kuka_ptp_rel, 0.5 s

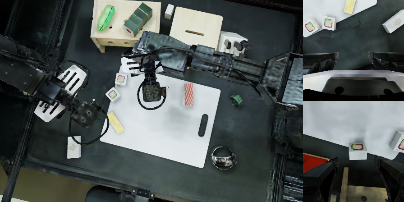R joints -8 41 -29 0 79 -115, 78 61 68, 1 -2 -100, -30 95 -2, 61. L joints -17 -20 42 0 67 7, -62 258 122, -1 1 -100, -91 42 1, 63. Camera -106 13 721, 13 3 -99, 21 -98 0

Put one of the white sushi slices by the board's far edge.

R: PTP_REL {A1 -0.05, A2 -0.02, A3 0.02, A4 0.00, A5 0.03, A6 -0.07}
R: GRIP(62.0)
